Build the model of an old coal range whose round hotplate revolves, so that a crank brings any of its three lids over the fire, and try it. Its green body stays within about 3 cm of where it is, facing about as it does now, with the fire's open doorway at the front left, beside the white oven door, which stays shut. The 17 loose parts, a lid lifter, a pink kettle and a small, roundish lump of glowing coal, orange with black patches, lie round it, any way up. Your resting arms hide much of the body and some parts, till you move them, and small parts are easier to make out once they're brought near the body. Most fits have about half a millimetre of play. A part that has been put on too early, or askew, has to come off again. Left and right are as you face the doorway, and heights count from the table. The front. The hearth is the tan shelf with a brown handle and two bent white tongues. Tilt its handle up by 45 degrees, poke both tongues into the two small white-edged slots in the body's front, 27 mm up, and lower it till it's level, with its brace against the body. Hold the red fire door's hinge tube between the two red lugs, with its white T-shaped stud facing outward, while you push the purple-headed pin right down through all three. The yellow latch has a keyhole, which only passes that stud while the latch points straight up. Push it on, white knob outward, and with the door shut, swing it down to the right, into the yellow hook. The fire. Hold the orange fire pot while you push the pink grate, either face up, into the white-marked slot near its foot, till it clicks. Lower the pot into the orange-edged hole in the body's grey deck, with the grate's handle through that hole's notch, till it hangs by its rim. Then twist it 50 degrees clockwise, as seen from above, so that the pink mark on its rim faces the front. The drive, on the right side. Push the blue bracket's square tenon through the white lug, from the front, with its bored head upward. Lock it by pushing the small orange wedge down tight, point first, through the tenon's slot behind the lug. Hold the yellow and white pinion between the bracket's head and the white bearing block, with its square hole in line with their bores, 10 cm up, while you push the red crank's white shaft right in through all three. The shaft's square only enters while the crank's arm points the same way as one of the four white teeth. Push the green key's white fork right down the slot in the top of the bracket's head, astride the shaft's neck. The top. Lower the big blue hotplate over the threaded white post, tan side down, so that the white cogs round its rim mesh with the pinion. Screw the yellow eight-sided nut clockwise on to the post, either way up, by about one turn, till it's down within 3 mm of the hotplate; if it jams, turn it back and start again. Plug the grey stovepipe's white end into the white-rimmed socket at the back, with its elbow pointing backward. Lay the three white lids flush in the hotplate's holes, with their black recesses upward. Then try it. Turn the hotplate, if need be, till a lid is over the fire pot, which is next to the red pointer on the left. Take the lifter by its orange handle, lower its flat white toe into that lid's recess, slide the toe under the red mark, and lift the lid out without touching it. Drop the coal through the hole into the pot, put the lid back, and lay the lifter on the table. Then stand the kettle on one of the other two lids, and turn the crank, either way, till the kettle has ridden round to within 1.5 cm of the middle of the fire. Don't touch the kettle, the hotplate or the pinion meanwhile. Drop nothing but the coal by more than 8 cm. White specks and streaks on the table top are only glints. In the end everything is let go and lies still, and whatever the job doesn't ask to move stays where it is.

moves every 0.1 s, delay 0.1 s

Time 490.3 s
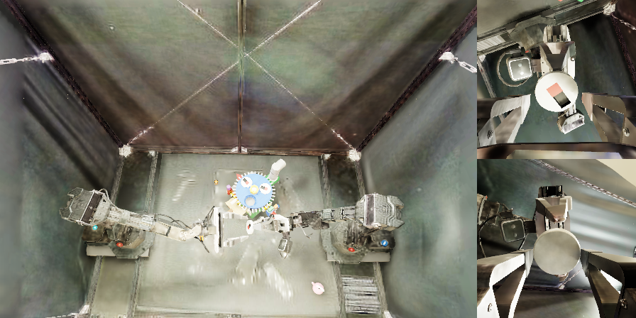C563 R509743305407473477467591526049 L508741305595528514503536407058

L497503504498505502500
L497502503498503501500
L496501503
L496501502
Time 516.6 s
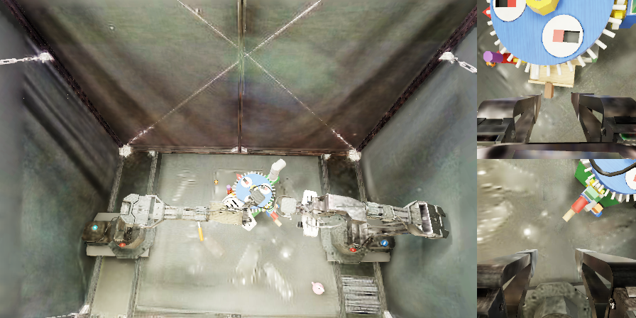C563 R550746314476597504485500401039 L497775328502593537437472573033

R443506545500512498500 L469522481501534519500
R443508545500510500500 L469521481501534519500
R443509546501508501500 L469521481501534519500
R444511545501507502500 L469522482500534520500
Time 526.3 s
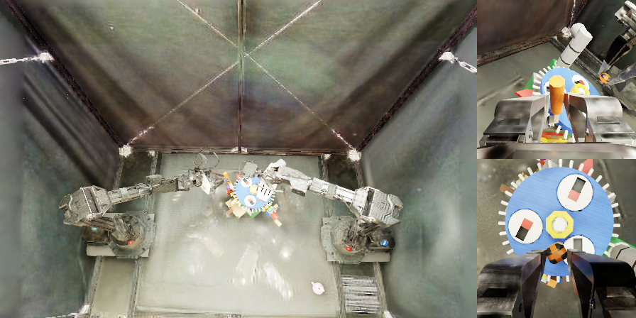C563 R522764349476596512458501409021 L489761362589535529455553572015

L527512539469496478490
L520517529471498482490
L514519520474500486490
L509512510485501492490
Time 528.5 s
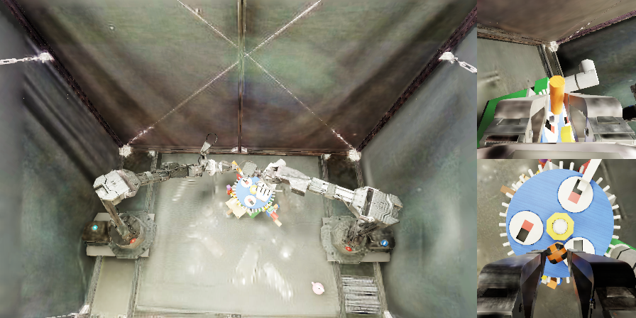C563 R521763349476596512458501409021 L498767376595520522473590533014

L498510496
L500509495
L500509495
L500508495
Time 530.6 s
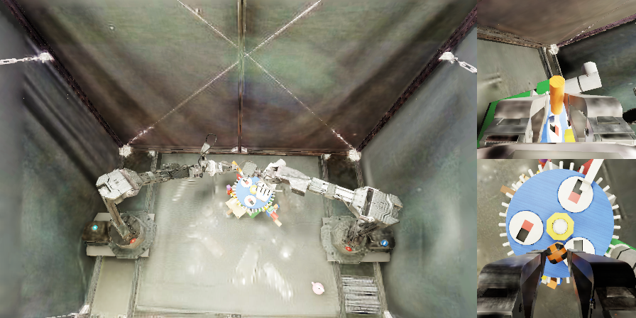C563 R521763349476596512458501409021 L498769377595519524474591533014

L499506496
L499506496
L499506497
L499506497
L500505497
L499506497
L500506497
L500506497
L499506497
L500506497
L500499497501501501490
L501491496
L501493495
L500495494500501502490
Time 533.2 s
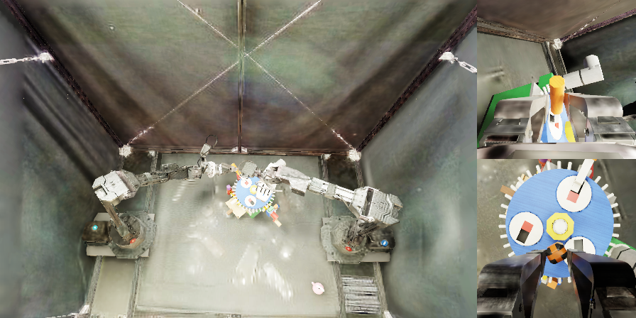C563 R521763349476596512458501409021 L497769374595523522471590533015

L501497502
L501498502
L500499501
hold
hold
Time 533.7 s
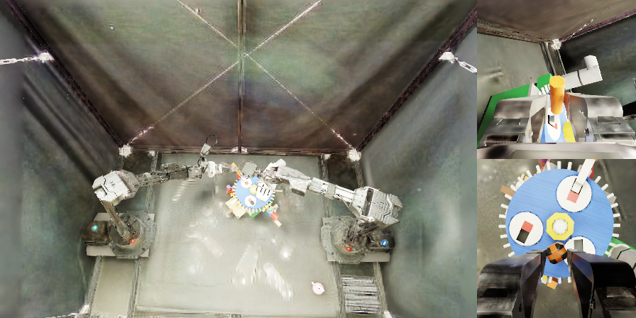C563 R521763349476596512458501409021 L497768375595522522471590533015

hold
L500502502
L500504502
L501505502
L500507503
L500508503
L500509504
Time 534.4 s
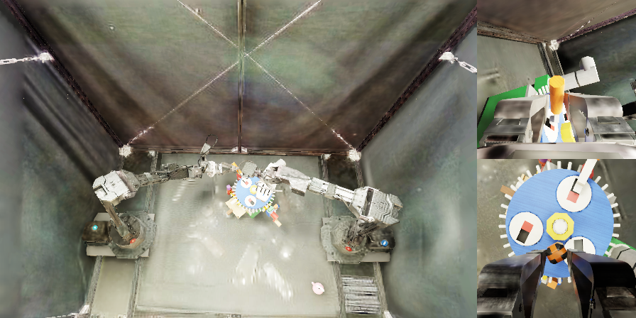C563 R521763349476596512458501409021 L498768375595521522473590533015

L499510504499499501490
L498510503
L498510503
L498512502
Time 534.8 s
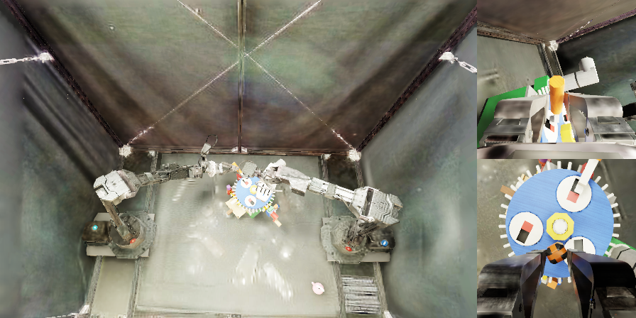C563 R521763349476596512458501409021 L498768375595520522473590533015

L497513502
L497514502
L496516502499499503490
L496517501499499503490
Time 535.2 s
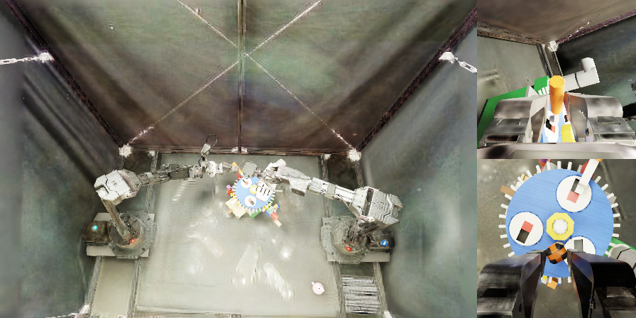C563 R521763349476596512458501409021 L498768375595520522474590533015

L497514501499499502490
L497510501500500501490
L497510500
L497512501
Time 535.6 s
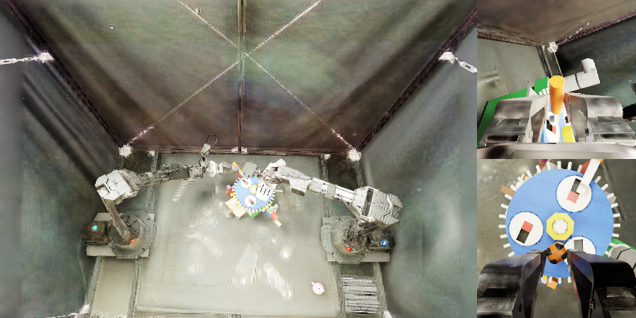C563 R521763349476596512458501409021 L498768376596519523474590534015

L497513501
L496513501
L496511501
L496512501499499503490
L497511501
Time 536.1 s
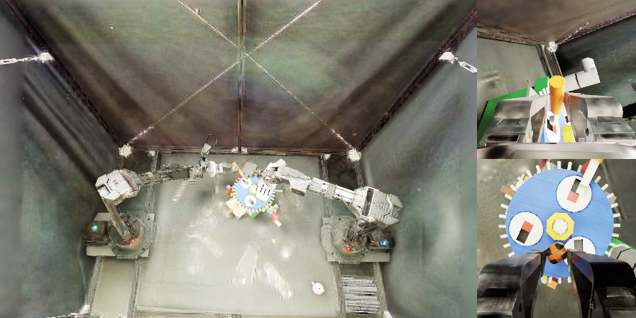C563 R521763349476596512458501409021 L498769375596519522474590534015

L497508501
L497509500
L497507500
L498506501
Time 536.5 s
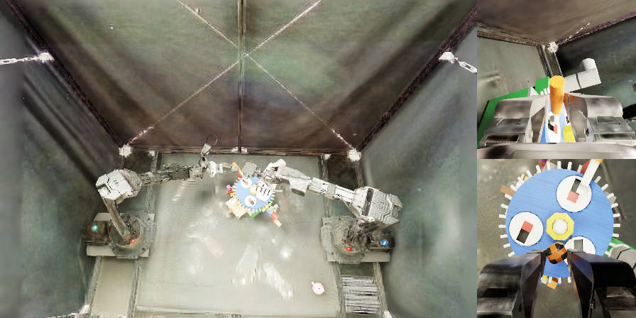C563 R521763349476596512458501409021 L498769376596519523474591534015

L498507501
L498506500
L498506500
L498506500
L498506500
L498506500
L498506500
L498506500
L498506500
L498498501
L498491501500501501490
L500496500500501502490
L502502500500501502490
L501501498
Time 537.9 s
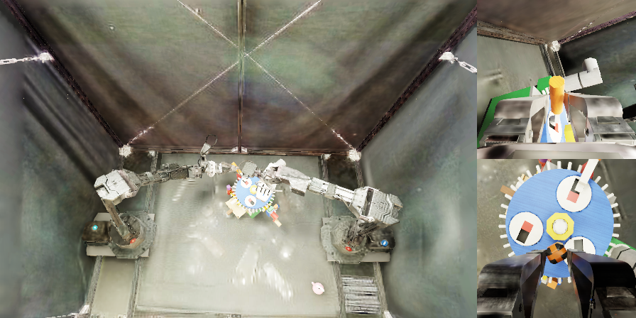C563 R521763349476596512458501409021 L497769376595521523472590533015

L500501495
L499499495
L498498495
L497499495
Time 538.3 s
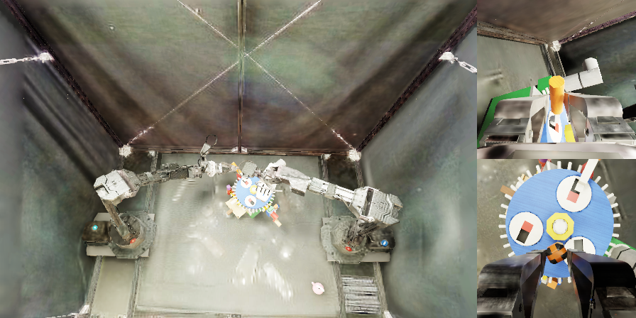C563 R521763349476596512458501409021 L497769376595521523472590533015

L496501496
L499503499
L503499505
L505499505
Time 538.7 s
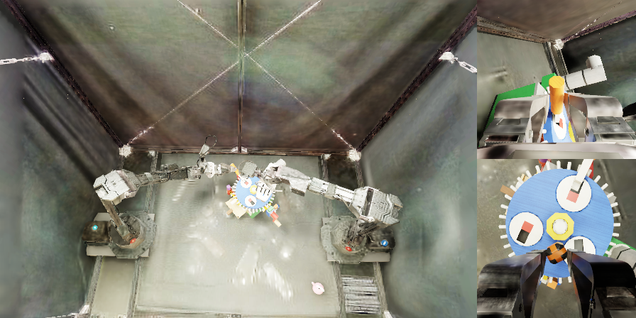C563 R521763349476596512458501409021 L496771375595523522471590533015

L506499505
L506498504
L506497501
L503496498
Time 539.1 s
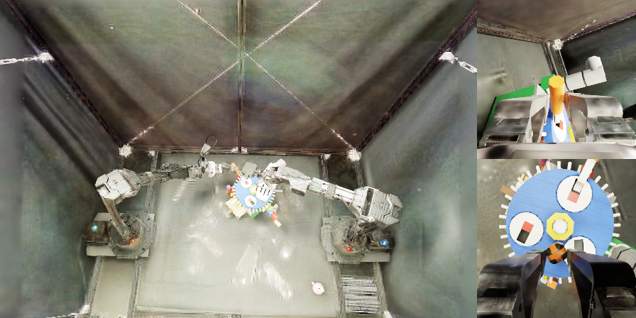C563 R521763349476596512458501409021 L497771376595522522471590533015

L502494494
L500494494
L499494494
L500496496
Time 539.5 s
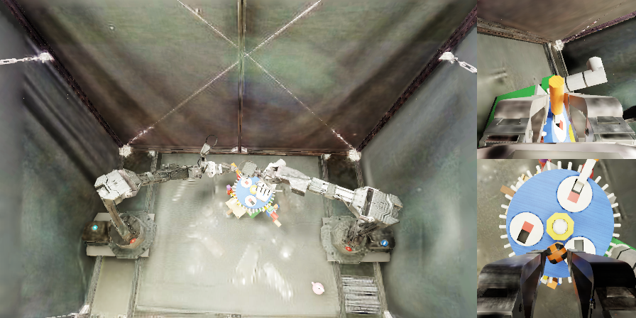C563 R521763349476596512458501409021 L497771376595523523470590533015

L502497499
L503497499
L502497499
L502498499
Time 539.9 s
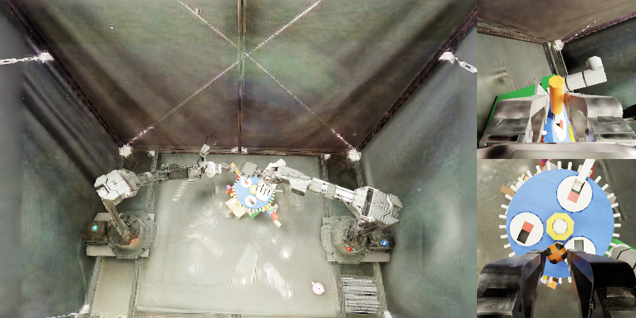C563 R521763349476596512458501409021 L496771376595523523471590533015

L502497499
L502498499
L502497499
L502498499
L502498499
L502498499
L502498499
L502498499
L502498499
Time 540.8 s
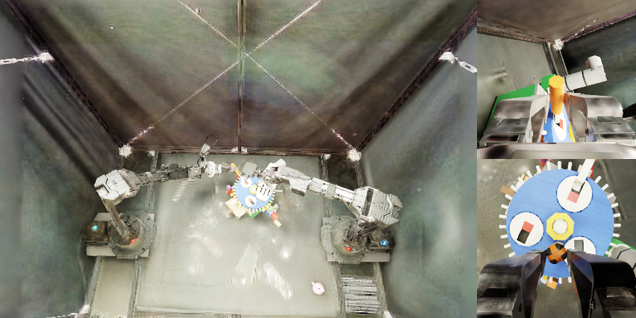C563 R521763349476596512458501409021 L497771376595522522471590533015

L502498499
L501498500
L502500501
L503503502
L503502501
L502502501
L501501499
L501500497
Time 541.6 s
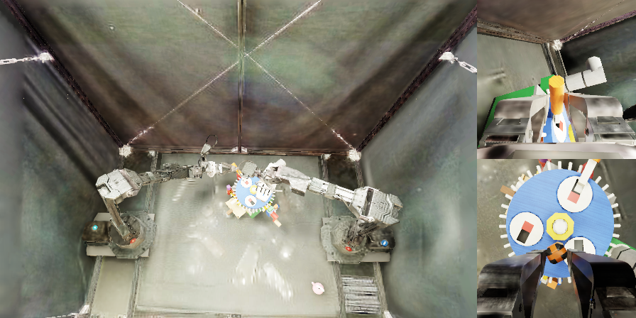C563 R521763349476596512458501409021 L497771376595522522472590533015

L501500497
L502500496
L502500496
L503500495
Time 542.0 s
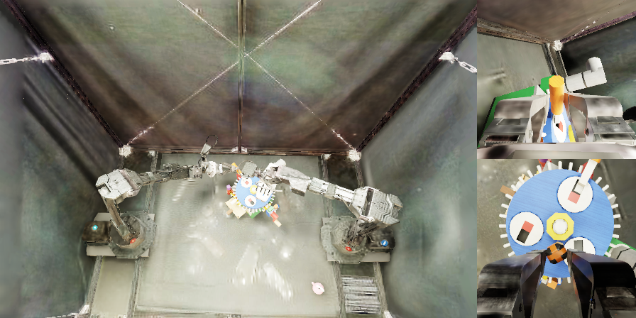C563 R521763349476596512458501409021 L497771376595522523472590532015

L503500494
L503500494
L504500493
L504500492
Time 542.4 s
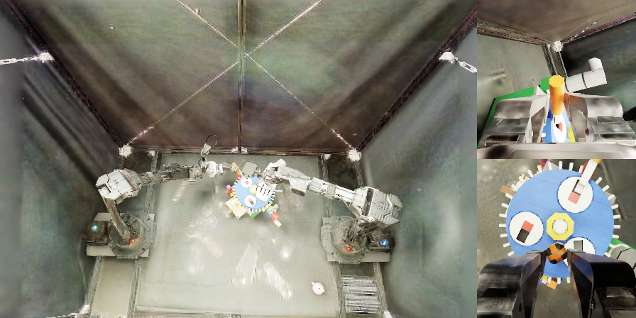C563 R521763349476596512458501409021 L498771376595522523471590532015

L505500492
L505499491
L505500491
L506500490
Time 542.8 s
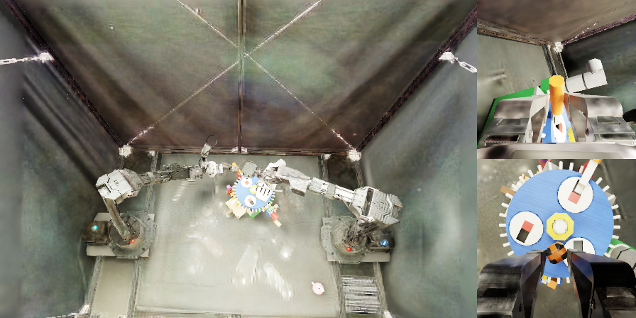C563 R521763349476596512458501409021 L498771376595522524471590532015

L506500489
L506500489
L505500490
L503500493
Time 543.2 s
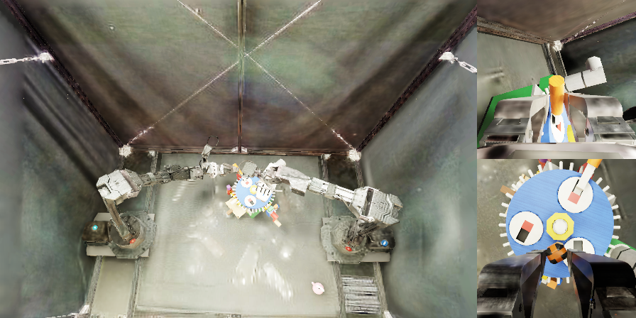C563 R521763349476596512458501409021 L499771375595522523471590532015

L503500494
L503500494
L502500496
L501500496
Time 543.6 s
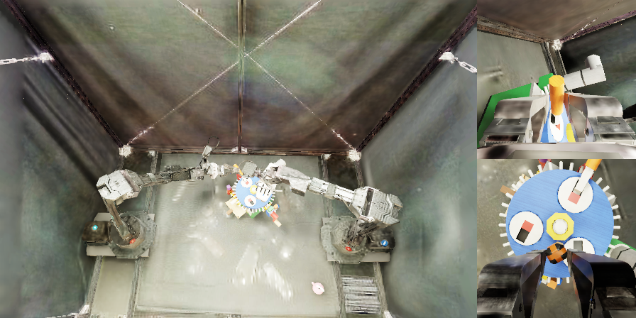C563 R521763349476596512458501409021 L499771374595522523471590533015

L500500498
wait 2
L500499499
L499498499500500499490
L499497499
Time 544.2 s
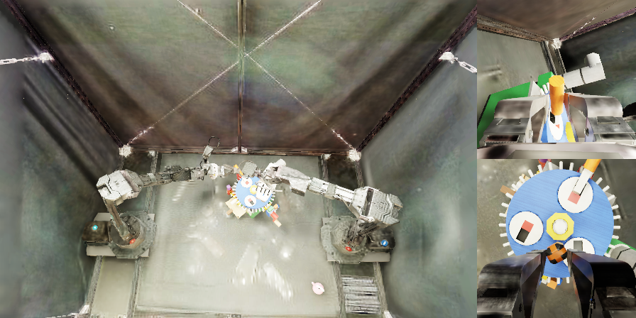C563 R521763349476596512458501409021 L500771373595522522471590533015

L498497500499499499490
L498496500
L498495501498498498490
L498495501498498497490
L498493501498499497490
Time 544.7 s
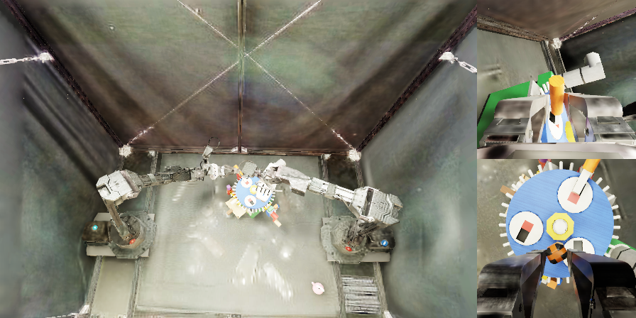C563 R521763349476596512458501409021 L500771373595522523471590533015

L498492502499499497490
L498491502499499497490
L498491502498499496490
L498490502498498496490
L498490503497498496490
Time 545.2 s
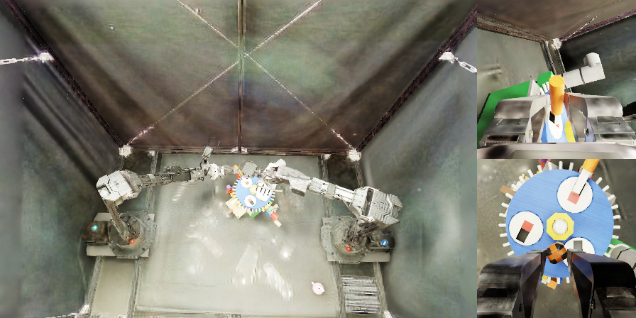C563 R521763349476596512458501409021 L499771373595522523472590532015

L498488504497498495490
L498487504496498494490
L497486505495498493490
L498486505496499493490
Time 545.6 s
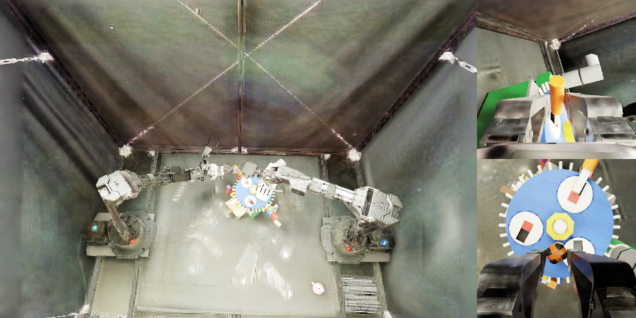C563 R521763349476596512458501409021 L499770373595520523473592530015

L498487504497499495490
L498489505498499496490
L498490505498498497490
L499490505499498497490
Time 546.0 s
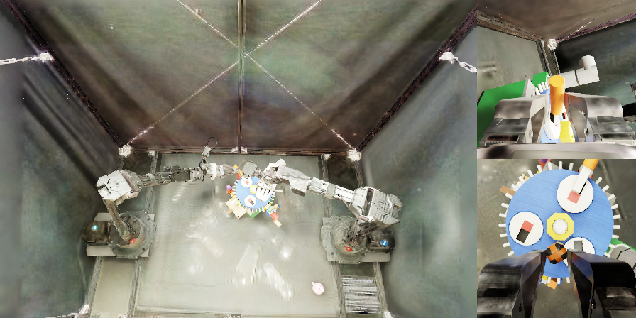C563 R521763349476596512458501409021 L499769373596519522475593528015

L499491505499498497490
L499491504499499497490
L499492504
L499495504
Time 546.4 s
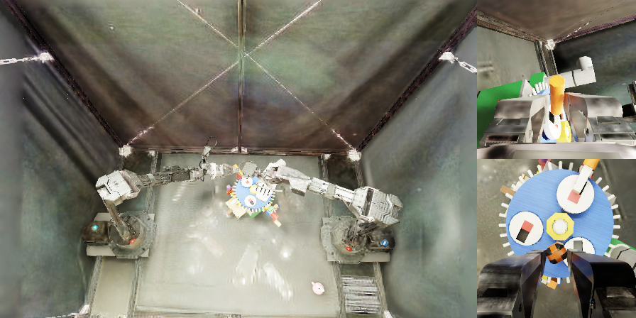C563 R521763349476596512458501409021 L499768373596518522477594526015

L498497504
L499498504
L499498504
L499499502
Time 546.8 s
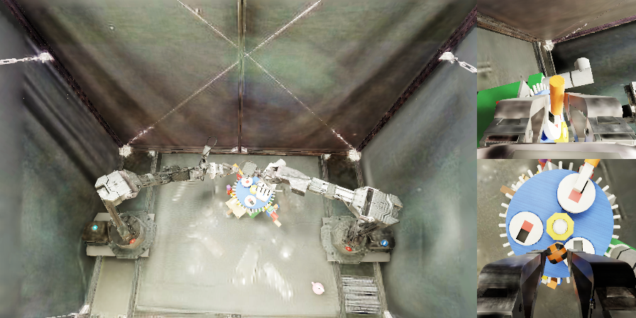C563 R521763349476596512458501409021 L499767373596517522477594526015

hold
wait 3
L496495506501499499490
L492491511
L487489517
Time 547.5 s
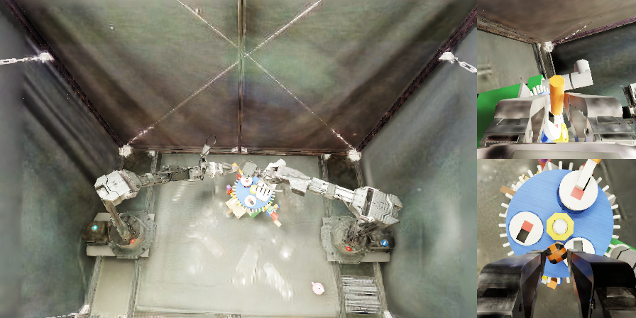C563 R521763349476596512458501409021 L498766375596516523478594526015

L485491521501500499490
L484493522
L483494521
R492505507 L485499517500500500490
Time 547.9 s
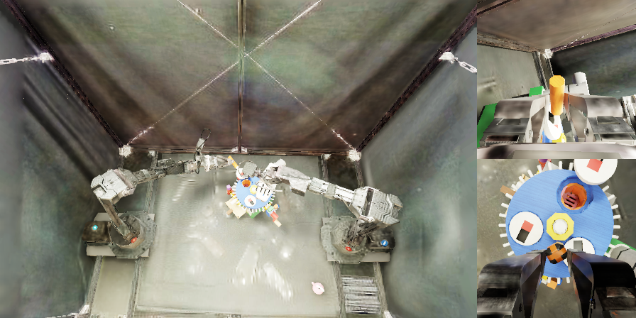C563 R521763349476596512458501409021 L492764382596515524479594526015

R485511515499500499490 L486504514499499501490
R477514523 L492503508
R473514528 L498503502
R473515527 L501502500
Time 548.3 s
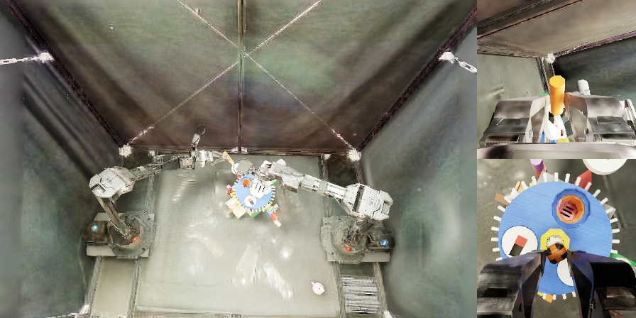C563 R516768354477597511459501409021 L488764386596516525478594526015

R474515525 L502502499
R483518516 L501502499
R492521509500500500490 L501502498
R496515504 L501502500
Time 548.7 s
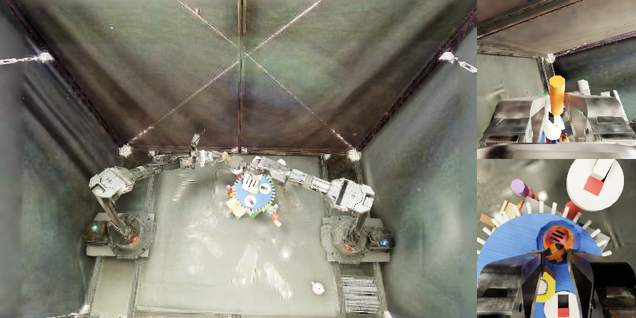C563 R509774361477597511458501409021 L488764387596516525478594526015

R498509502500500501490 L501502500
R500505501 L501502499
R501503499 L501502499
R503503499 L501502499
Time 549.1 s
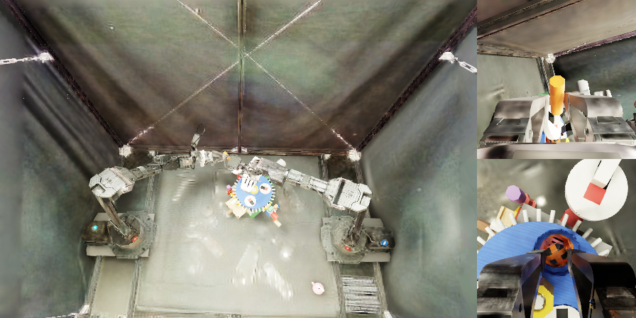C563 R507777362476596512458501409021 L488764387596516525478594526015

R503503499 L500502500
R502502499
R502501500
hold
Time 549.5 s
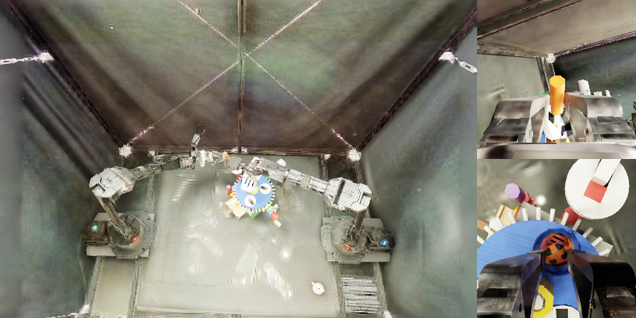C563 R508777362476596511458500409021 L488764387596516524478594526015

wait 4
R500499499500500500514
R500499499500500500509
R500499500501500500506
hold
hold
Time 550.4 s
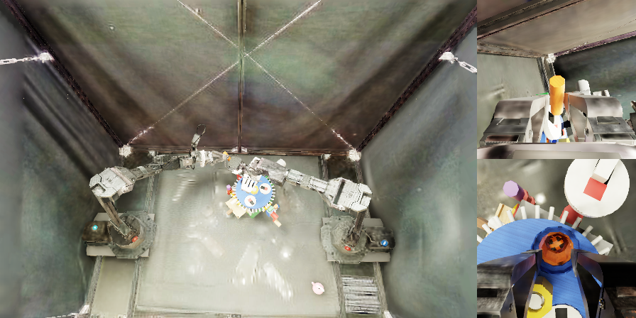C563 R508778362477597511458501409030 L488764387596516524478594526015

hold
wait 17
R500488499500500501500
R502478498500500502500
R509473492
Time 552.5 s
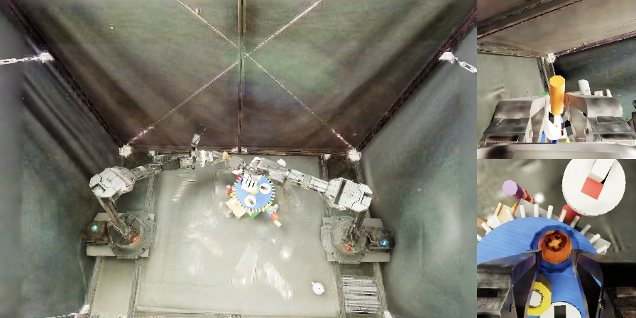C563 R509776362477597512458501409030 L488764386596516524478594526015

R515473486500500500500
R523479477
R528484470
R527487471
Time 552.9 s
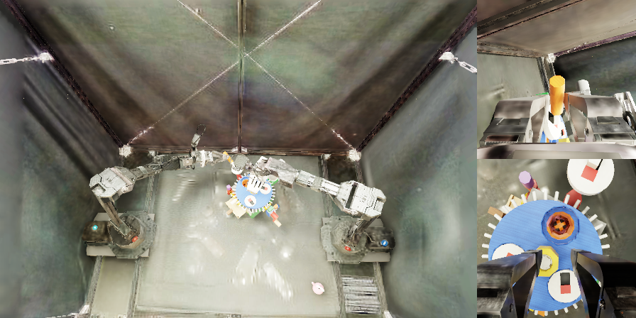C563 R514767357476596512458501409030 L488764386596516524478594526015

R524490474
R525492474499498498500 L503500495501500500490
R527492472499496497500 L507499489502501501490
R534490465499494496500 L512499483503501502490
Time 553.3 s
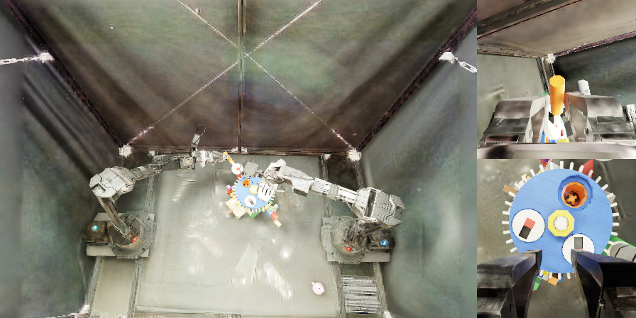C563 R523761347475596512459501409030 L489764386596516525478594526015

R539488459498493496500 L515500479504501502490
R542487456499492497500 L516498478504501502490
R543487455499491497500 L516496479504501502490
R543488455499490498500 L514501482503501502490
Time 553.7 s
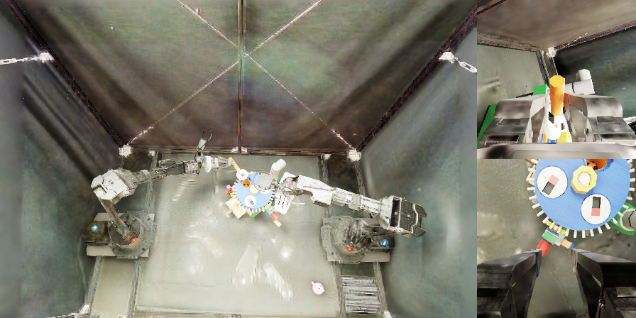C563 R537754332476597509467501406030 L495765379596518523475592530015

R543489456499488498500 L513506483502501502490
R542489456500486499500 L508505489
R541489455500485500500 L505503493501500501490
R535491461500485500500 L501501497
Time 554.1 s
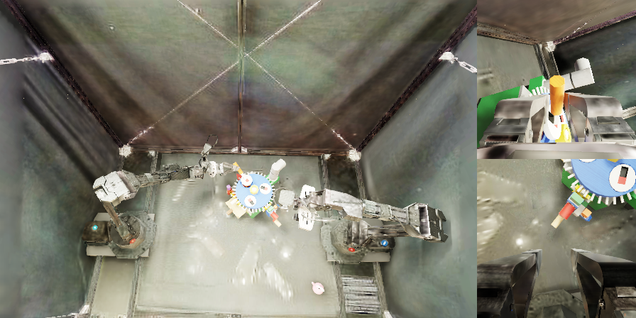C563 R552747316472596506481500402030 L499766374596519523474591532015

R528493467500486500500
R515500482500491498500 L499502499
R505506493500496496500 L499502499
R499509500500500495500 L499502498
